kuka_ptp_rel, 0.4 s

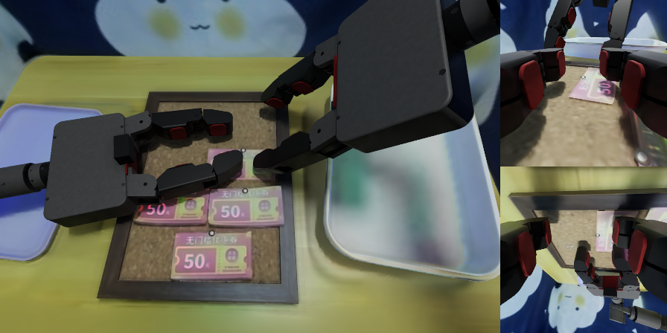R joints 20 95 87 57 -129 -50 -115, 545 -100 42, 18 54 -82, -98 11 -14, 106. L joints 53 96 -88 -44 -85 69 98, 515 -30 47, 25 -97 -7, -97 -25 -4, 65. Camera 277 -76 432, 44 3 -90, 1 -100 -2

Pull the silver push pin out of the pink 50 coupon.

R: PTP_REL {A1 0.00, A2 -0.02, A3 0.00, A4 0.00, A5 -0.03, A6 0.02, A7 0.05}
L: PTP_REL {A1 -3.31, A2 1.98, A3 -0.78, A4 8.11, A5 -0.01, A6 -1.18, A7 4.51}
L: GRIP(29.3)
